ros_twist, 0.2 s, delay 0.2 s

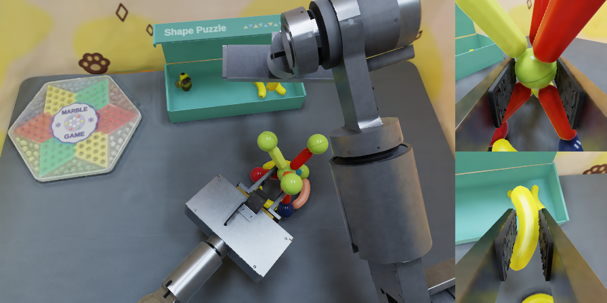R 664 -126 166, 55 -7 -83, -5 -100 5, 17. L 489 -141 86, 73 -66 -19, -67 -74 -1, 33. Camera 285 -43 647, 41 1 -91, 1 -100 -1

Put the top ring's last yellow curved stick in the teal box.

right_twist: {linear: {x: 0.101, y: 0.076, z: -0.189}, angular: {x: 0.07, y: -0.04, z: 0.39}}
right_gripper: {position: 0.000}
left_twist: {linear: {x: 0.000, y: 0.000, z: 0.000}, angular: {x: 0.00, y: 0.00, z: 0.00}}
left_gripper: {position: 0.026}
